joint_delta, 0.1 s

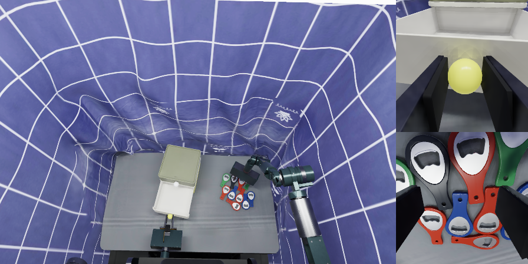R joints 1 98 79 60 26 39 15, 499 -268 61, -9 7 -99, -49 -87 -2, 61. L joints -48 -86 149 -97 118 60 -101, 273 135 108, 97 -3 -24, -3 -100 -1, 26. Camera 74 -3 1414, 49 0 -87, 2 -100 1

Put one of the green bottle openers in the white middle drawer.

R486499438498576486508501 L500500500500500500500474
